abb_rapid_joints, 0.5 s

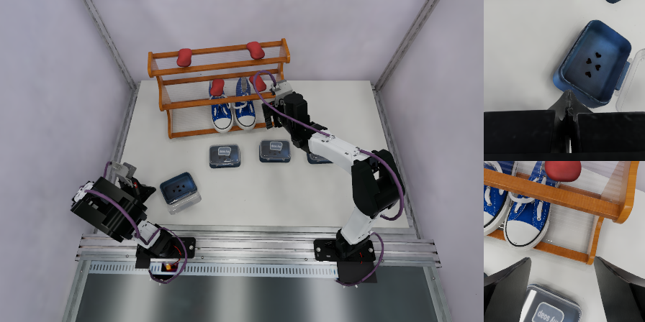R joints 29 100 68 9 8 -2, 462 -72 171, 86 34 -39, 39 -92 8, 75. L joints 60 85 37 -60 64 90, 194 370 63, 72 -56 -42, -46 -83 32, 0. Camera -163 29 960, 47 2 -88, 2 -100 -1
T_ROB_R: MoveAbsJ [29.1,100.3,68.4,9.2,7.7,-2.5], vmax, fine, tool0;
T_ROB_R: g_MoveTo 75.1;
T_ROB_L: MoveAbsJ [60.4,84.8,37.4,-60.2,64.1,89.9], vmax, fine, tool0;
T_ROB_L: g_MoveTo 0.0;

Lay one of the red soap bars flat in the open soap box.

T_ROB_R: MoveAbsJ [28.6,107.4,80.3,7.6,11.1,3.9], vmax, fine, tool0;
T_ROB_R: g_MoveTo 74.6;
